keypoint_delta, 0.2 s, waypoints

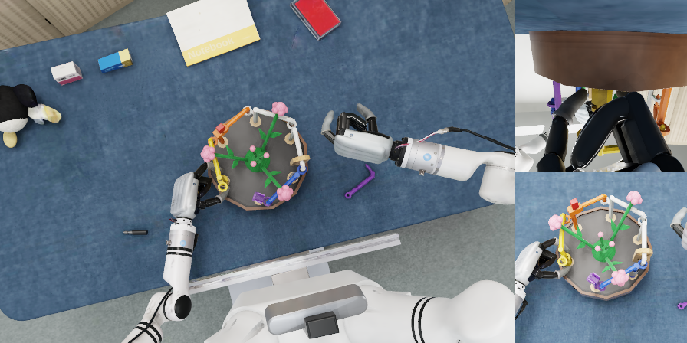R 188 786 205, -5 66 75, -97 15 -21, 48, tips -23 95 124, -38 136 140, -30 83 79, -44 83 63, -60 81 54. L -82 937 72, 93 8 37, -37 3 93, 36, tips 19 95 124, 41 127 141, 32 81 77, 43 81 61, 56 86 48. Camera 1008, 0 99 10, 100 0 0

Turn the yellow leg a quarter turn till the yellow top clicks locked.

R500500500504499501495501499t500500500i500499500 L494510512513481484505484467t500500500i500499500
